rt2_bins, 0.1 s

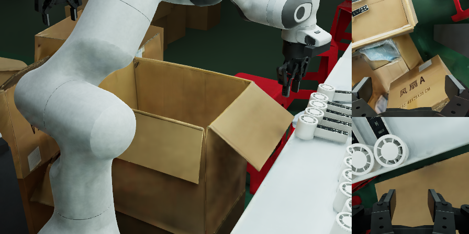R 725 -288 158, 2 0 -100, -100 3 -2, 38. L 325 302 318, -1 1 -100, -100 0 1, 85. Camera -314 -893 688, 60 64 -48, 73 -69 0

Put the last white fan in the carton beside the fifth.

0 132 119 127 128 127 134 140 128 128 128 128 128 128 0
